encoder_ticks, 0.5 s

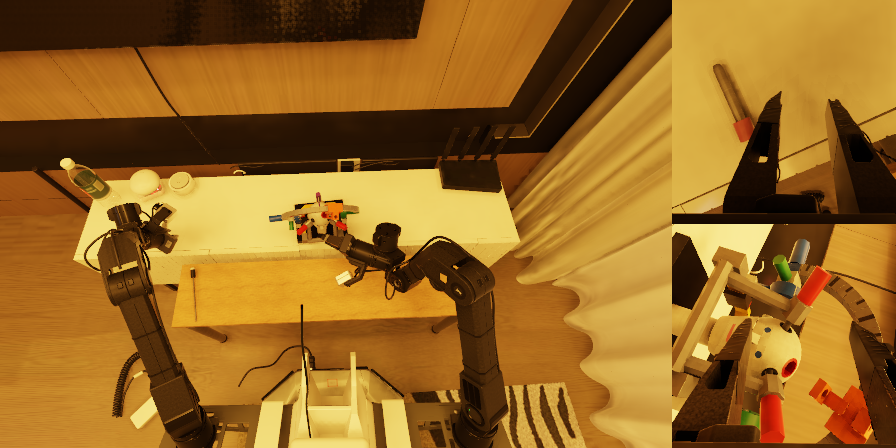R joints 33 110 -52 -61 28 -127, 403 8 155, 44 88 -20, -12 28 95, 59. L joints 29 113 -85 7 -28 49, 473 496 51, 51 -7 -86, -49 -85 -22, 25. Camera 34 -14 982, 45 0 -89, -1 -100 0
2422,3301,1457,1353,2363,600,59,2376,3329,1082,2131,1728,2605,25

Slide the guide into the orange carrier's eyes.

2422,3301,1457,1353,2363,600,60,2437,3355,995,2235,1708,2462,24
